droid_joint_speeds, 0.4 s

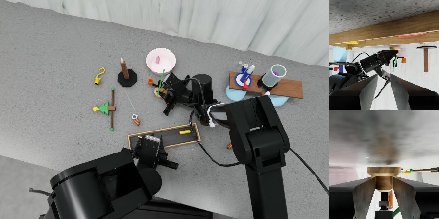R joints 21 149 83 35 -39 -23, 488 53 25, 37 83 -42, -91 42 2, 25. L joints -55 124 19 81 -42 -17, 288 43 88, 92 -16 -35, 17 99 -1, 24. Camera 133 12 743, 36 2 -93, 11 -99 2

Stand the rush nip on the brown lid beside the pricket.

[-0.08, -0.62, 0.01, -0.75, -0.02, -0.10, 0.94, 0.00, 0.00, 0.00, 0.00, 0.00, 0.00, 0.72]
